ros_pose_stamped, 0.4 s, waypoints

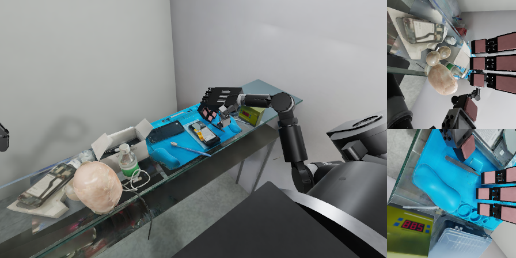R 589 -524 38, 12 69 -71, 86 -43 -27, 59, tips -26 92 159, -15 150 176, -29 173 153, -26 193 126. L 588 174 282, -59 -78 19, -74 62 26, 40, tips -21 -99 156, -32 -139 155, -37 -159 131, -36 -177 103. Base. Head -36 41. Camera 96 -37 595, 61 -43 -66, -58 -82 0
right_pose: {position: {x: 0.5887, y: -0.5236, z: 0.0376}, orientation: {x: -0.812, y: -0.442, z: -0.237, w: 0.298}}
right_gripper: {position: 0.0588}
right_thumb: {thumb_x: -0.0257, thumb_y: 0.0919, thumb_z: 0.1595}
right_index: {index_x: -0.0155, index_y: 0.1503, index_z: 0.1762}
right_middle: {middle_x: -0.0287, middle_y: 0.1735, middle_z: 0.1533}
right_ring: {ring_x: -0.0261, ring_y: 0.1930, ring_z: 0.1261}
left_pose: {position: {x: 0.5883, y: 0.1740, z: 0.2822}, orientation: {x: 0.357, y: -0.528, z: 0.247, w: 0.730}}
left_gripper: {position: 0.0398}
left_thumb: {thumb_x: -0.0206, thumb_y: -0.0993, thumb_z: 0.1556}
left_index: {index_x: -0.0324, index_y: -0.1386, index_z: 0.1553}
left_middle: {middle_x: -0.0371, middle_y: -0.1591, middle_z: 0.1309}
left_ring: {ring_x: -0.0363, ring_y: -0.1766, ring_z: 0.1034}
base: {forward: 0.0000, left: 0.0000, turn_left: 0.000}
head: {pan: -0.631, tilt: 0.722}

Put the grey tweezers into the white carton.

right_pose: {position: {x: 0.5699, y: -0.5275, z: 0.0371}, orientation: {x: -0.815, y: -0.448, z: -0.235, w: 0.284}}
right_gripper: {position: 0.0581}
right_thumb: {thumb_x: -0.0256, thumb_y: 0.0920, thumb_z: 0.1594}
right_index: {index_x: -0.0156, index_y: 0.1503, index_z: 0.1761}
right_middle: {middle_x: -0.0287, middle_y: 0.1734, middle_z: 0.1532}
left_pose: {position: {x: 0.5883, y: 0.1739, z: 0.2822}, orientation: {x: 0.357, y: -0.528, z: 0.247, w: 0.730}}
left_gripper: {position: 0.0393}
left_thumb: {thumb_x: -0.0199, thumb_y: -0.0994, thumb_z: 0.1558}
left_middle: {middle_x: -0.0367, middle_y: -0.1599, middle_z: 0.1315}
left_ring: {ring_x: -0.0364, ring_y: -0.1765, ring_z: 0.1033}
base: {forward: 0.0000, left: 0.0000, turn_left: -0.001}
head: {pan: -0.629, tilt: 0.720}
